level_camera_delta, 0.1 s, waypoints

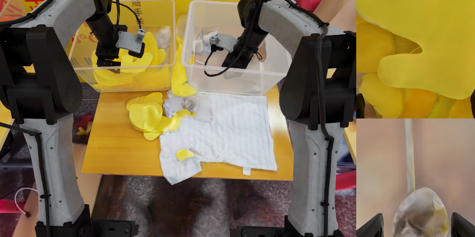R 169 529 455, -15 98 12, 49 -3 87, 64. L -203 490 477, 2 98 19, -9 19 -98, 97. Camera 551, -2 89 45, 100 2 0

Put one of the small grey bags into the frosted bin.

R500470500500500501501 L500460500508489495501
